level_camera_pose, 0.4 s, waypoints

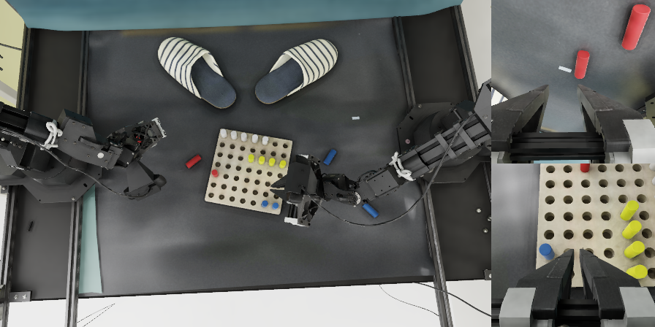R 65 806 122, -73 67 15, 20 0 98, 4. L -258 809 249, -2 90 43, -91 16 -38, 27. Camera 875, 0 98 22, 100 0 0
R516702280427567515520500598004 L436702312498590543409516462027

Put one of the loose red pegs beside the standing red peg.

R516709281427567515520500598000 L431708313482586547406499465030
